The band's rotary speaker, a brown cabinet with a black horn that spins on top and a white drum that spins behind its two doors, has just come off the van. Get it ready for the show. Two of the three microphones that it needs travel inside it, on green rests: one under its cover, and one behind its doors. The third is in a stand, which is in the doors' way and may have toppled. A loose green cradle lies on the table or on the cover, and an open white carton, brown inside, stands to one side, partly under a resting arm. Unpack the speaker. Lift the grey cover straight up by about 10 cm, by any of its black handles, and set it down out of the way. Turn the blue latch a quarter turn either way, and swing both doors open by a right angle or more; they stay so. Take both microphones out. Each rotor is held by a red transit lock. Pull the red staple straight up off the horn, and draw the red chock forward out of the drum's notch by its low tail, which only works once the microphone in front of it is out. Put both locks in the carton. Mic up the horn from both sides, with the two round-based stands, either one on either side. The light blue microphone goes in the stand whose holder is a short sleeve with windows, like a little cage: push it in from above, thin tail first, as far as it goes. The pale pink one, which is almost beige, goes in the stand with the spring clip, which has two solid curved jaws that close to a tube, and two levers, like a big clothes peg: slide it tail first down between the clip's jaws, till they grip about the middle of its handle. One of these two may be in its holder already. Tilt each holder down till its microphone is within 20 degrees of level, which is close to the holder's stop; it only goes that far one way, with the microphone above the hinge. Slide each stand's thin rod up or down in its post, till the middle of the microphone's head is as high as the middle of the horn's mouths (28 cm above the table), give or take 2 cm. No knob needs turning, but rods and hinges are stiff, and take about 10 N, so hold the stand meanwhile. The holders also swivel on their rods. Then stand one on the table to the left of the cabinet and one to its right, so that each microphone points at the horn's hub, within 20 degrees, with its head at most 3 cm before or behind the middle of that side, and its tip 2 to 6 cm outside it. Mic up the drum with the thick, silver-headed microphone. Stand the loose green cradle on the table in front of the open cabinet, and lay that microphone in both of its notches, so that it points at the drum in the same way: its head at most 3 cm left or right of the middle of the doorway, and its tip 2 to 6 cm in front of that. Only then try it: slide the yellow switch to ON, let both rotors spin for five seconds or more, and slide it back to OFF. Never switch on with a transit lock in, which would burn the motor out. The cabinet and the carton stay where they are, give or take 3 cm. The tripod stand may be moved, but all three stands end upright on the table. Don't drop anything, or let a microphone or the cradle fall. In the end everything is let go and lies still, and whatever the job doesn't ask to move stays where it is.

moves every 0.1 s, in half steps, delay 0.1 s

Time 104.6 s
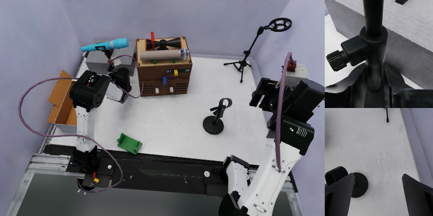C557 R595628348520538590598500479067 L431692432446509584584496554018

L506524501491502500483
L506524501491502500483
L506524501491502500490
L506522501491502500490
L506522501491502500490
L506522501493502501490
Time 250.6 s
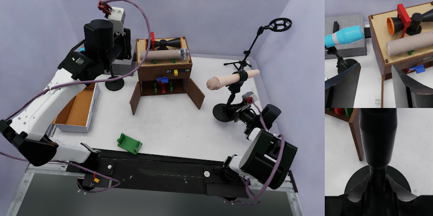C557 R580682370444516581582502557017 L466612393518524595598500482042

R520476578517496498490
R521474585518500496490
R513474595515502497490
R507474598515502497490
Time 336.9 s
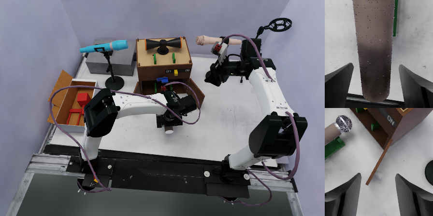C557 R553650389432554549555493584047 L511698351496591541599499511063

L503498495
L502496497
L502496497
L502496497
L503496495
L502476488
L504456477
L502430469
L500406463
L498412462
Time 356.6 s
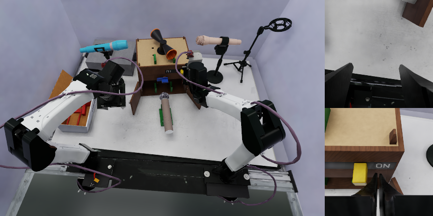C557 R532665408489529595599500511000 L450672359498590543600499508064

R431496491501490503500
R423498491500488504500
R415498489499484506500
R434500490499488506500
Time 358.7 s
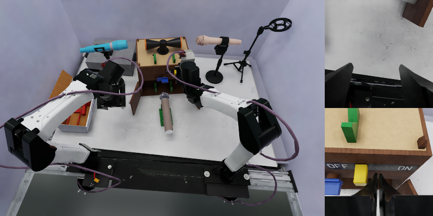C557 R526663407489529595599498513000 L450672359498590543600499508064

R508502502501504503500
R508502502501506503500
R506502501501504503500
R506502501
R504502500
R504502500
R504502500
R506502501
R506502501
R504502500
R504502500
R506502501
R506502501
R504502500
R504502500
R504502500
R504502500
R504500500
R506502501
R504502500
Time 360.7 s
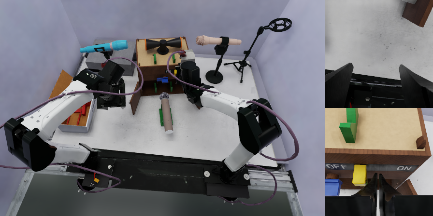C557 R526663407489529595599498512000 L450672359498590543600499508064

R504502500
R504502500
R506498485
R508492470
R515484442501502503520
R522468420501500503520
R538454404499494502538
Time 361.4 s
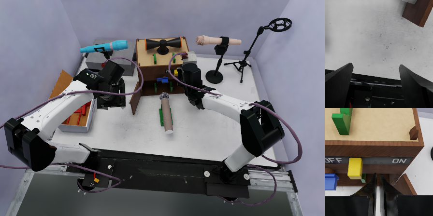C557 R528664405491529595599498510002 L450672359498590543600499508064

R553454401494488499522
R575462404489482496525
R578476406482474492511
R580490412477470487507
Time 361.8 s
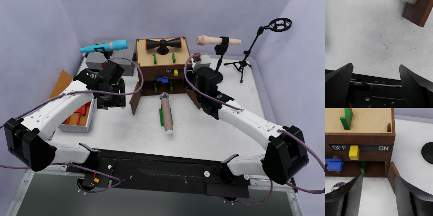C557 R537650390486524596599503513046 L450672359498590543600499508064

R568502412475466484500
R544518422475464484500
R527524432475466484500
R502526455479470488500
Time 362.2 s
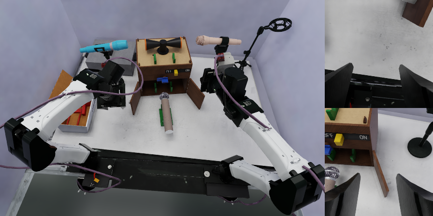C557 R552643379481527594598502519050 L450672359498590543600499508064

R489524471483476490500
R482514483490482494500
R484502491494486494500
R488496493497490496500
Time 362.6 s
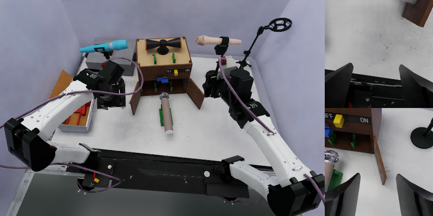C557 R553647375476535590597501526050 L450672359498590543600499508064

R489494496499490497500
R489492496499490497500
R489492496500490496500
R490492497500492496500
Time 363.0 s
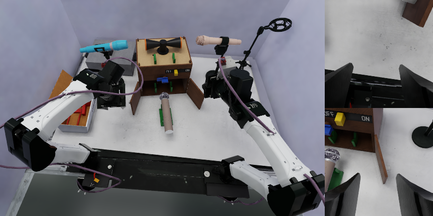C557 R553647375475536590596501527050 L450672359498590543600499508064

R490492497500492496500
R490492497499492497500
R490492497499492497500
R490492497499492497500
R490492497499492497500
R490492497499492497500
R492492498499492497500
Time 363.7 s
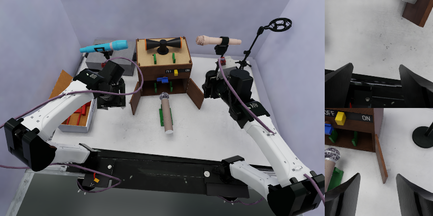C557 R553647375474536590596501527050 L450672359498590543600499508064

R493492501
R496500500
R497504501
R499506502
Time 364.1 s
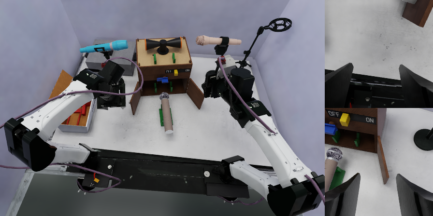C557 R552646374472536589595500530050 L450672359498590543600499508064

R499504502
R499504502
R501504503
R501504503
R501504503
R499504502
R499504502
R499504502
R501504503
R501504503
R501504503
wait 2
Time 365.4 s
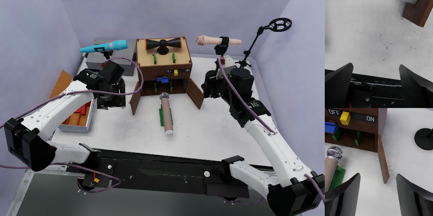C557 R551646375471536589595500531050 L450672359498590543600499508064

hold
hold
hold
hold
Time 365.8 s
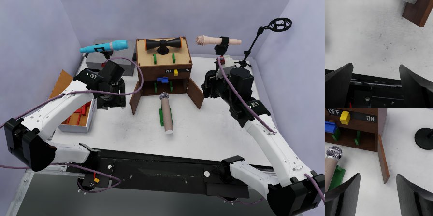C557 R551647375471537589595500531050 L450672359498590543600499508064

done
